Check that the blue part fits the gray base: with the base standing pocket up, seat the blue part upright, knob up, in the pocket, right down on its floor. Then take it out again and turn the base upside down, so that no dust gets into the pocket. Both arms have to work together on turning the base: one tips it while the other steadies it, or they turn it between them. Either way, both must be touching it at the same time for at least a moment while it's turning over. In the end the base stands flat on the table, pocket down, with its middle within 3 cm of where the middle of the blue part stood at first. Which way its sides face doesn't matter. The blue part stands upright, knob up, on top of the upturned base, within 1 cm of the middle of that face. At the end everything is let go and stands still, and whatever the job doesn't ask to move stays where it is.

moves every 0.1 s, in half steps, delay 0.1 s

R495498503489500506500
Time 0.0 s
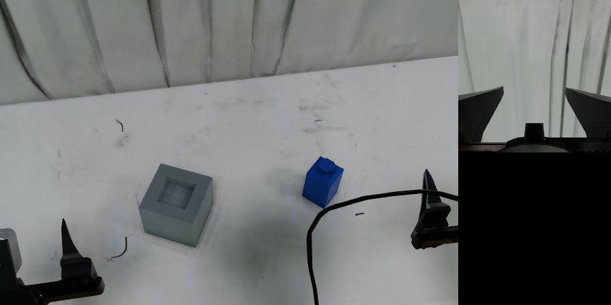C553 R572630344489505599401498489084 L445631326486509599401500485084

R490494508477502514500
R484492520457506525500
R481494529441510534500
R466510555426520538500
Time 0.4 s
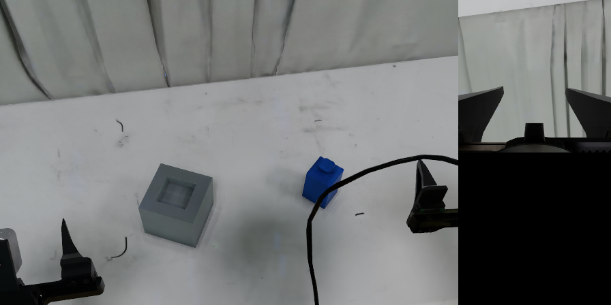C553 R569627346488523596401487491084 L445631326486509599401500485084

R450528574414526537500
R440556583418534528500
R439572580424538517500
R441594569434540506500
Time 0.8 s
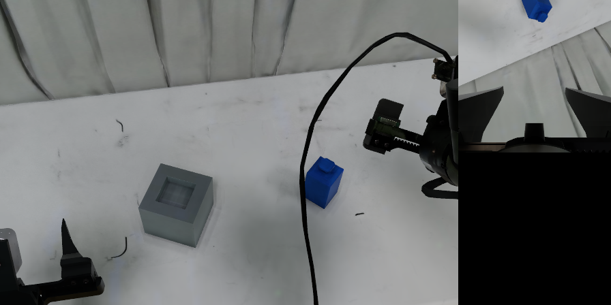C553 R558632362492567574406470517084 L445631326486509599401500485084

R443600559443540498500
R448610541453538492500
R454614532458534486500
R466606520466530484500
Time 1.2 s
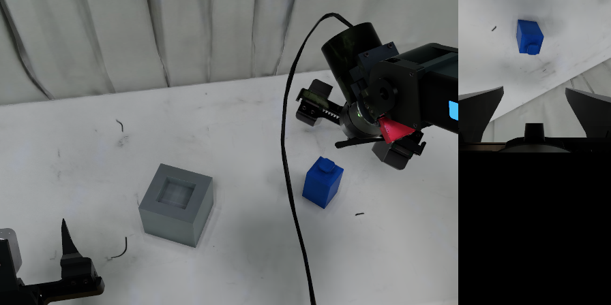C553 R544651374505588546412482544084 L445631326486509599401500485084

R476594512475526483500
R487568504482520485500
R496552499486516487500
R507528497492510490500
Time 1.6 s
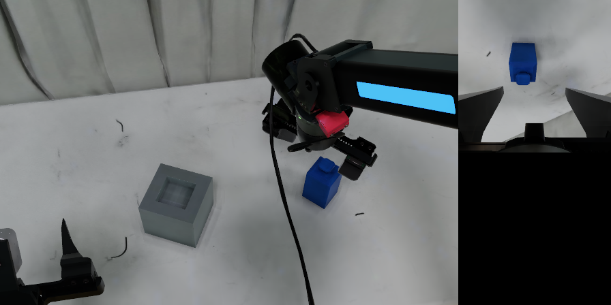C553 R537666378516594532418495557084 L445631326486509599401500485084

R511516494495506493500
R511508496497504493500
R511508496497504493500
R511510494497502493500
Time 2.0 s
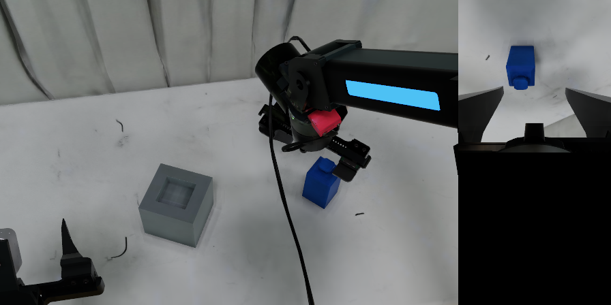C553 R536667378517594530419496559084 L445631326486509599401500485084

R513512494497502493500
R509508496
R506504499
R504502499
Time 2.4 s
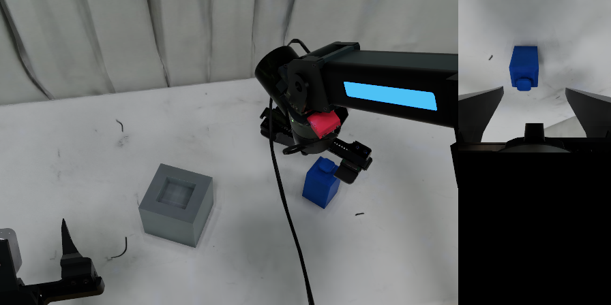C553 R538668377520594529419498559084 L445631326486509599401500485084

hold
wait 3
R507510495503502496500
R514522490505502493500
R515532497510502492500
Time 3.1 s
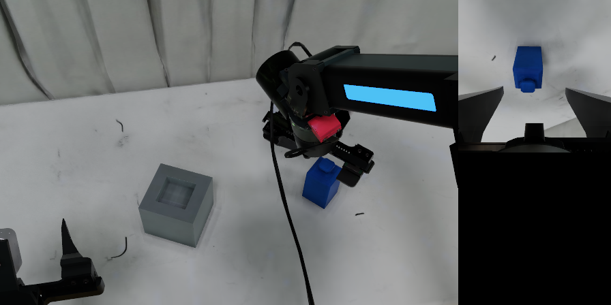C553 R539670376522593528420501560084 L445631326486509599401500485084

R511536508513502494500
R507544518516500493500
R507550519514500492500
R505542519513500494500
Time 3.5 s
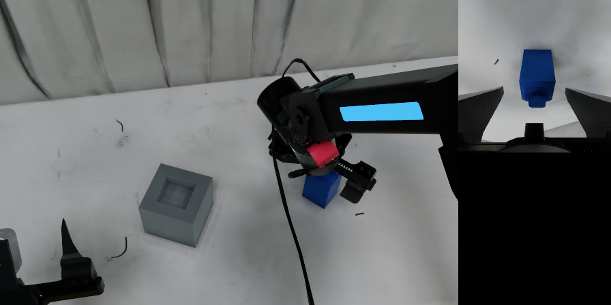C553 R543679376528590534421502561084 L445631326486509599401500485084

R503534517511498496500
R500518512507498497460
R499504508504498499460
R497498504502498498460
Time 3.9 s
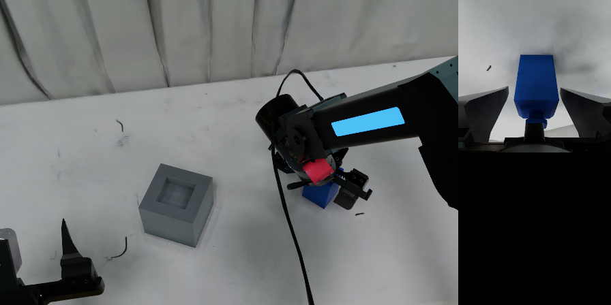C553 R544685378531587538421501561061 L445631326486509599401500485084

R498498502502498500460
R498498502500498500460
R498498502500498500460
R498498502500498500460
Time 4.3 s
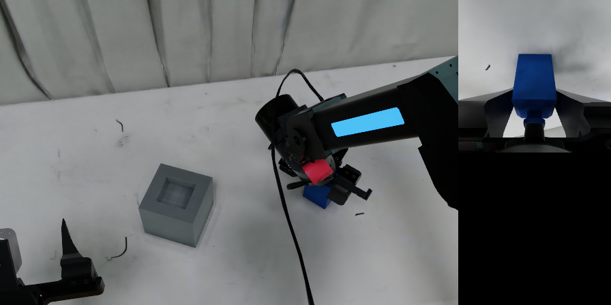C553 R544685378531587538421501561046 L445631326486509599401500485084

hold
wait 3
R498488500
R498478500
R494460499500494500490
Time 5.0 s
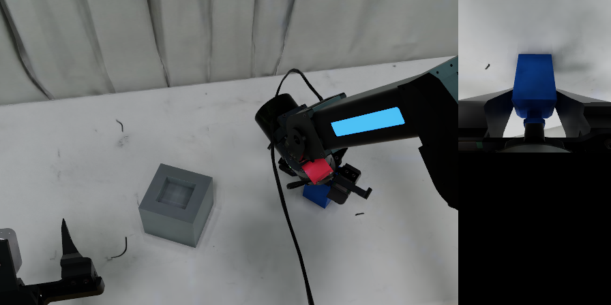C553 R543684379531587539421501561046 L445631326486509599401500485084

R488450498500488500490
R471450493500468500490
R455454490500452500490
R439454489500436502490
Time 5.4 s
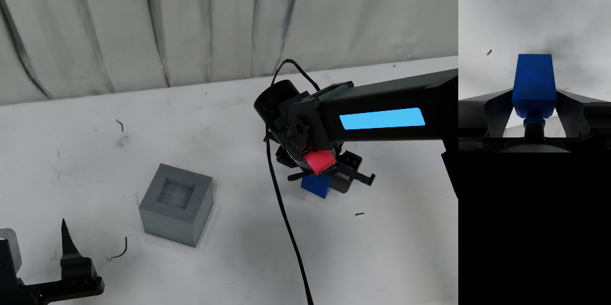C553 R540675378526587542413501550046 L445631326486509599401500485084

R428452491500426502490
R424450492500420502490
R423450490502416500490
R423450488502416500490
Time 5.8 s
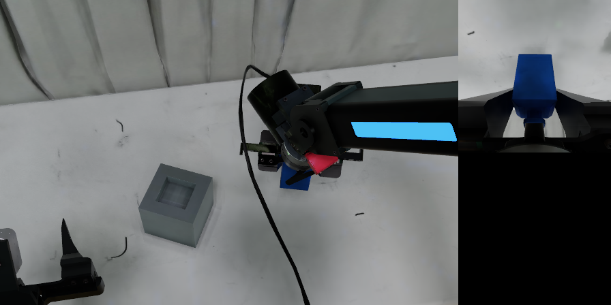C553 R528667375504587548400501507046 L445631326486509599401500485084

R423450488502418502490
R415458487502420502490
R407466483500420502490
R396484477500418502490
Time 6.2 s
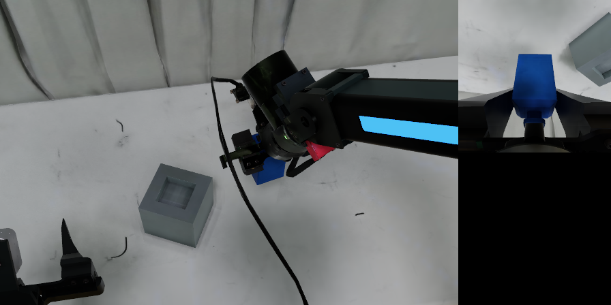C553 R514658373480587545409501458046 L445631326486509599401500485084

R389500472500416502490
R393506473500422502490
R399502474499428504490
R416506479488440500490
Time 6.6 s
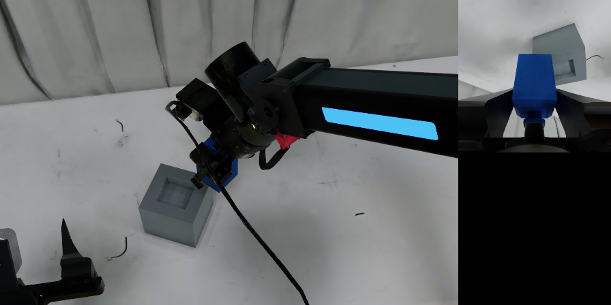C553 R495658370462587530440502420046 L445631326486509599401500485084

R431512479478450496490
R453518479471464493490
R465520478467474492490
R481512480476484496490
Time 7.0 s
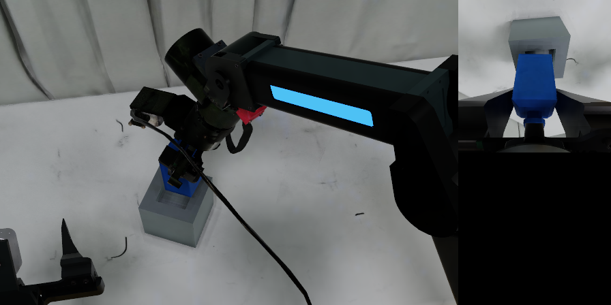C553 R483660368460591509464493407046 L445631326486509599401500485084

R493506481488492500490
R494498489493496503490
R491496494497498506490
R491496494497498506490
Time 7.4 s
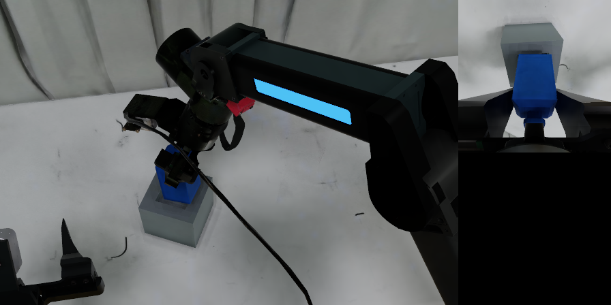C553 R483662367463593501468488406046 L445631326486509599401500485084

R491498494495498505490
R492494497
R496500497
hold
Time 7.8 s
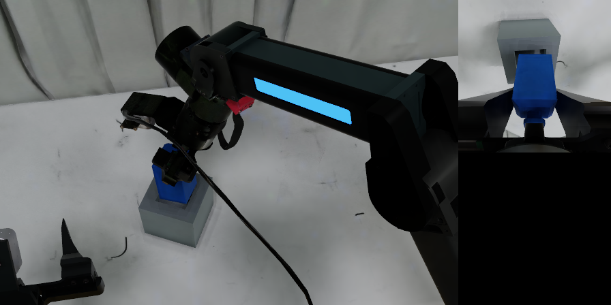C553 R481661366461592500469486406046 L445631326486509599401500485084

hold
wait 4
R499500504502502498490
R497498508503502496490
R497504506
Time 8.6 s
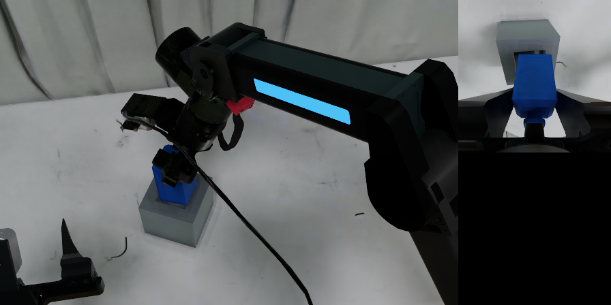C553 R481661366461592499469486406046 L445631326486509599401500485084

R500510502
R500512500
R500512502
R497510506
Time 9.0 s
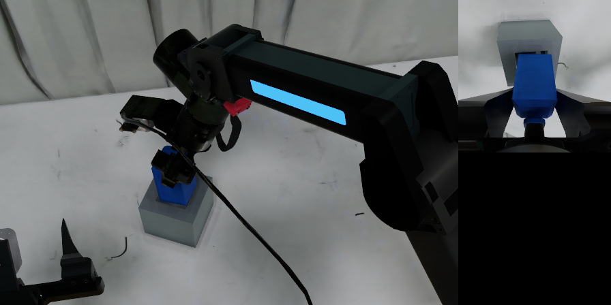C553 R481663367462592499468486406046 L445631326486509599401500485084

R497508508
R496506511
R494504513
R496504511504502499490
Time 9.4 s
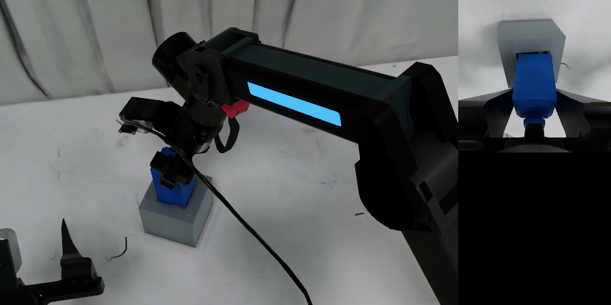C553 R480664368462592500469487406046 L445631326486509599401500485084

R498504510504502501490
R501506506513502504490
R502506500519502507490
R500502500527502511490
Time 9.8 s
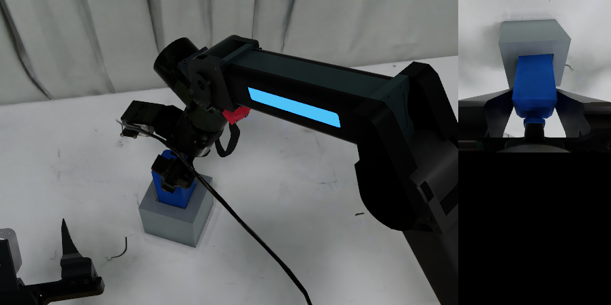C553 R481667368461592503468489406046 L445631326486509599401500485084

R498502500528502513490
R497502504521502510490
R495504505513502506490
R497506504506502501490
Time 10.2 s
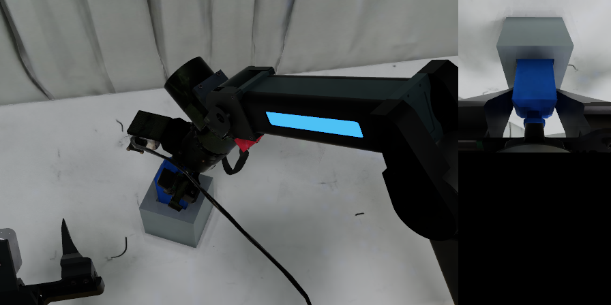C553 R481668366455588514469499405046 L445631326486509599401500485084

R500506502
R502506500
R502506500
R502506500
R502506500
R502504500
R502504500
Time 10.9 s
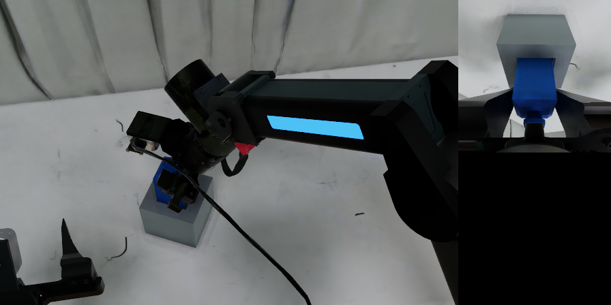C553 R480668367454587516469501405046 L445631326486509599401500485084

R504504501
R502504500
R502504498
R502504498
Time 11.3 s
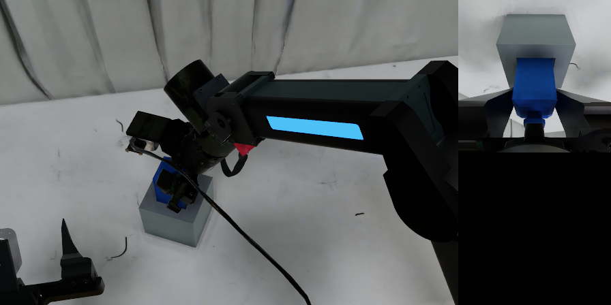C553 R480668367454587516469501405046 L445631326486509599401500485084

R502504500
R502502498
hold
R500498500492500497490
R500492502487500494490
R499490504479500490490
R499486506475500490490
R499482504479500492490 L504496503493504507500
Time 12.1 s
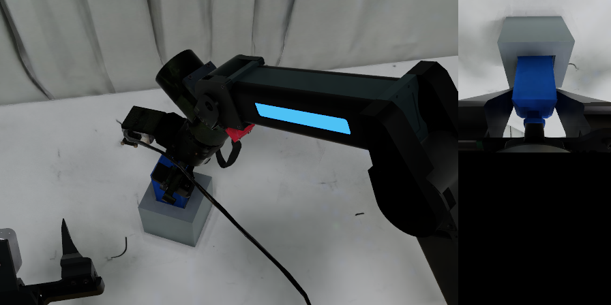C553 R480668368459591509468495405046 L445631326486509599401500485084

R500478500485500495490 L505492505487508516500
R498470500492500499490 L510482510479516529491
R496462499 L516478515471522537491
R494456497503498507490 L520476522463532546486
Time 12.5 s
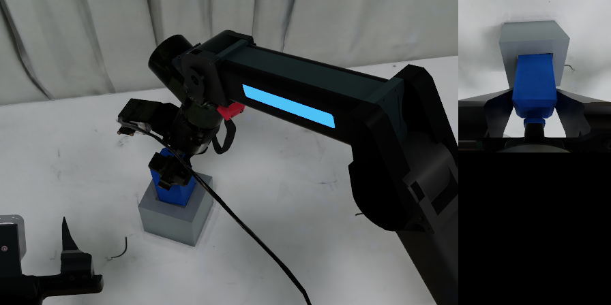C553 R480666368464593501466488406046 L446629327489519598401488492078

R496454497508498510490 L522476526458538551490
R496442497520498516490 L524480537454546555485
R494434499529498519490 L523486543453552557489
R499442514529504519490 L521496551454562555484
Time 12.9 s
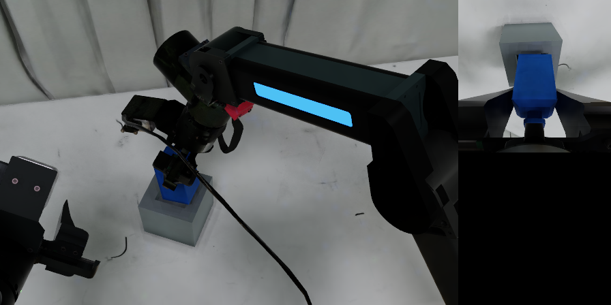C553 R482661366463593506467492406046 L449624334502545589411460522059

R507454530523508516490 L522500557456568551489
R531472554514520511490 L523512565460576544483
R548482574509530508490 L520522569463578536488
R569488594507542507490 L521538573467584527482
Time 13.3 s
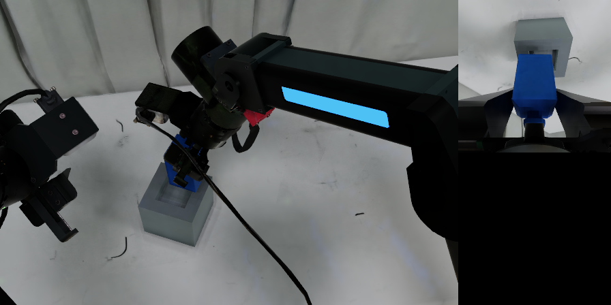C553 R487658371460590518459500409046 L452625347518571568445450567038

R579492602507548507490 L519550575470588519487
R581506602507548505490 L518568568476590508482
R578520599505548505490 L519578562480588500488
R571538592505546505490 L519588552487582492490
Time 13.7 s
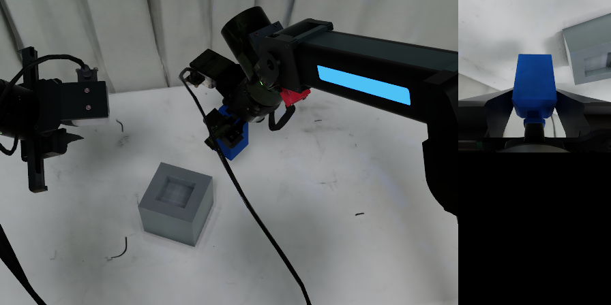C553 R504661388467589531433501426046 L454635364538584539494461592015

R567546591505544505490 L520594544491578484495
R563546591507542505490 L519598530494572479500
R563544589507542505490 L520600522497566473500
R551534576507536505490 L521596510499556471496
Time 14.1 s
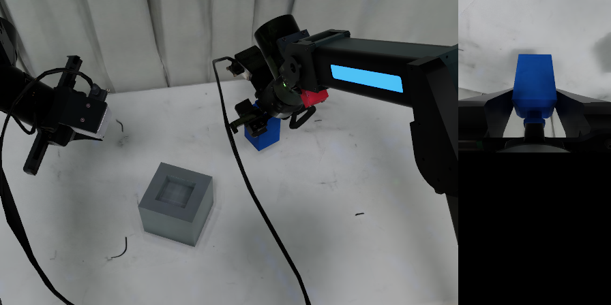C553 R519674403478590538415501448046 L456654375556582513534463587004

R541528564507528505490 L520594502501550470500
R517522542508514503490 L519580495501540472500
R502520525508506503490 L518570491501534472500
R493510517508502503490 L514550490498524477500
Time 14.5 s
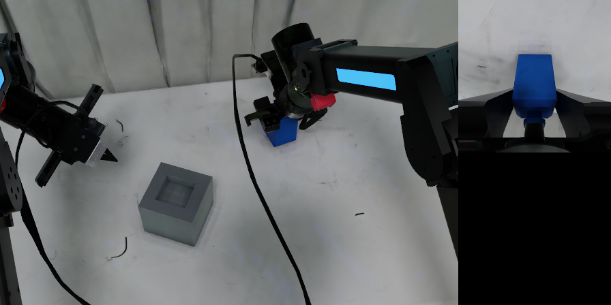C553 R527684411485590542407502463046 L458671378569572497552454572000

R491504517507500505490 L513538486495518481500
R494502509506498503527 L511518486494508487500
R497502506502498502527 L509506485494502491500
R497500504500498500522 L506502489493500495500
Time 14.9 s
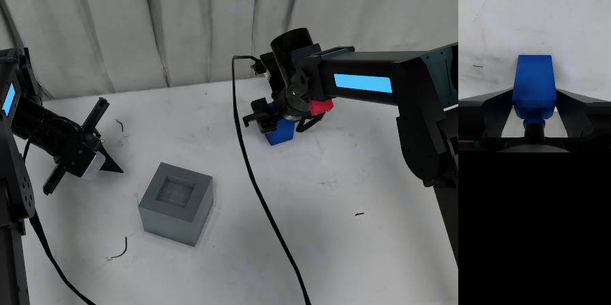C553 R526686412484588544407501464058 L459678377573567491555448565000

R495488507 L506502489493500495500
R494484511506498503500 L506502489493500495500
R494486509506498503500 L506502487491498494500
R494486509 L504502491492498497500
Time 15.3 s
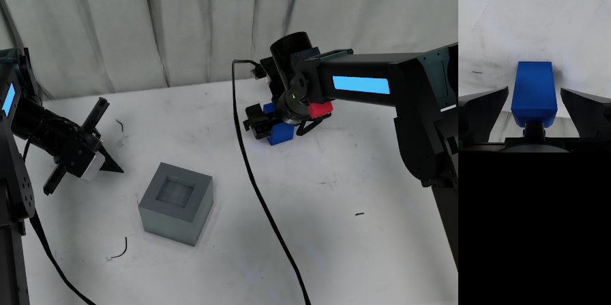C553 R526687412484589543407501464071 L459677377574566490555448565000

R497488506 L501502494
R497490506 L501502496
R499494504
hold
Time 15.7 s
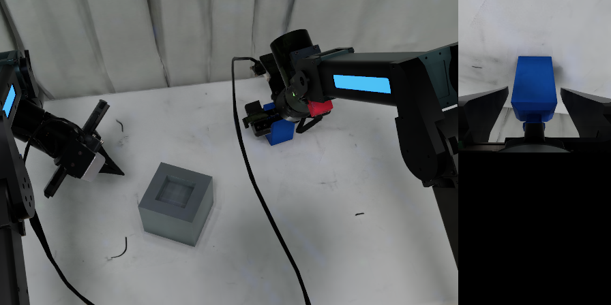C553 R526686413484588544407501463071 L459678376575565489554449567000

hold
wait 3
R501482496 L502502500
R502466490 L504504499
R505440485500498498500 L506506501
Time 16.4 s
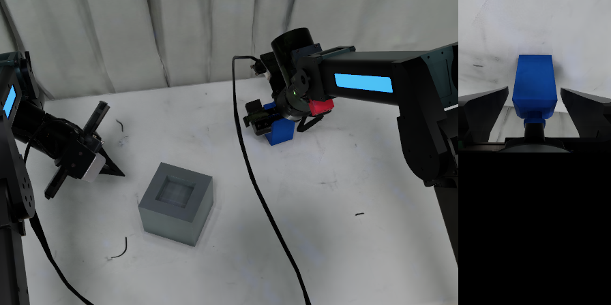C553 R526683413483588545407501463071 L460678376575565489554450568000

R504426476500496498500 L506504501
R493442462506466491491 L506502503
R481464450511440484491 L504500503
R468492439518414477483 L506498503
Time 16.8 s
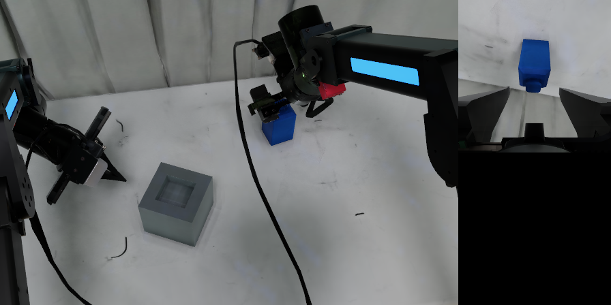C553 R526671408481587546412505452065 L460680375575565489553450569000

R460498438527400474487 L508498503
R454500439535392474482 L508498503
R456500441541392475487 L508500503
R456504441545394476482 L505500505
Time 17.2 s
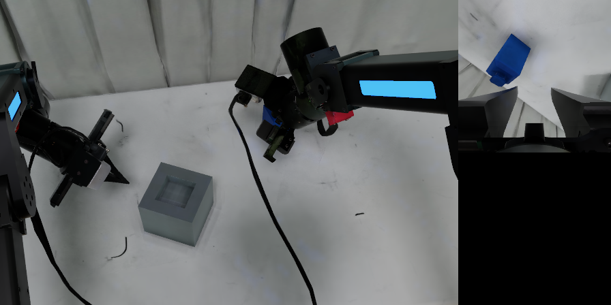C553 R520671395466584543458527413042 L461682374575565489553450569000

R456506441547394476487 L505498505
R454510441551396477482 L506498503
R454514439555398479487 L508498503
R454518437558398482486 L508498503
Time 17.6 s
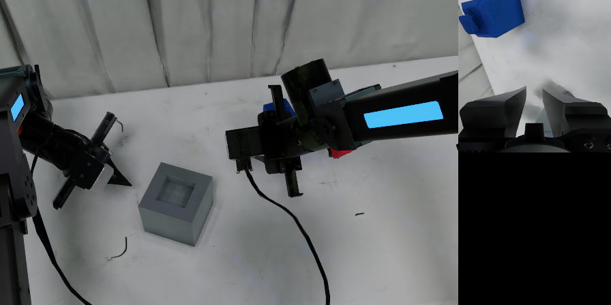C553 R513673384452578539522554419019 L462683374575565489553450569000

R454520437560400482492 L508498503
R456522437564402485490 L506498503
R456526437567404488495 L505498505
R462528442563416489500 L505498505
